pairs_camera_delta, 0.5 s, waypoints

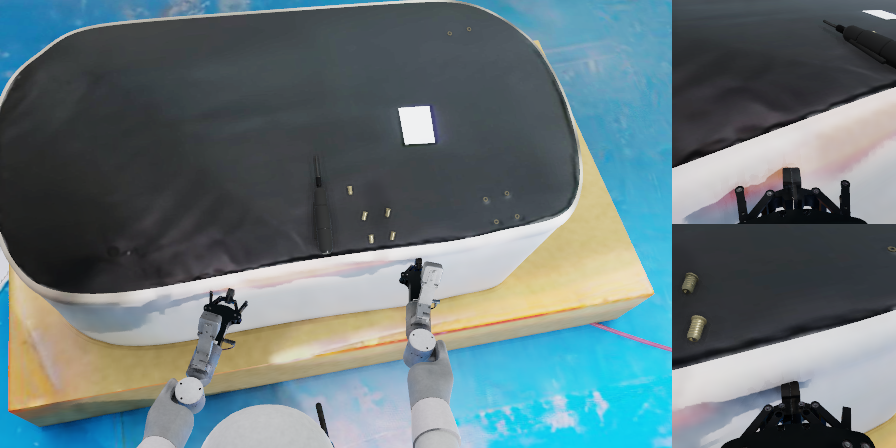R 205 97 1576, 9 -71 69, 99 13 2, 0. L -249 165 1497, 24 -81 54, 96 26 -4, 0. Camera 2143, 9 -45 -89

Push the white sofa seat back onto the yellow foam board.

R: position x=-3 y=-24 z=-16 rotation rx=+3.3 ry=-0.4 rz=-0.1 | L: position x=-1 y=-20 z=-12 rotation rx=+2.2 ry=+0.2 rz=-0.3
